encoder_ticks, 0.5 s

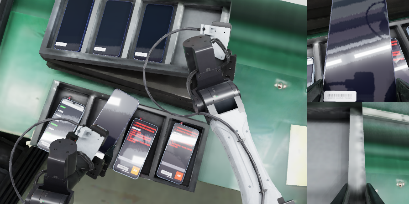R joints 13 95 91 -44 31 14, 445 -216 263, 68 -37 -64, -31 -93 20, 19. L joints -18 57 40 -29 13 12, 268 103 159, 59 -42 -69, -58 -81 0, 77. Camera 115 -22 1134, 24 -3 -97, -11 -99 0
2194,3124,3085,1544,2395,2206,19,1840,2691,2508,1720,2192,2186,77

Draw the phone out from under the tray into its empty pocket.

2194,3124,3084,1544,2395,2206,0,1838,2689,2512,1720,2191,2187,36
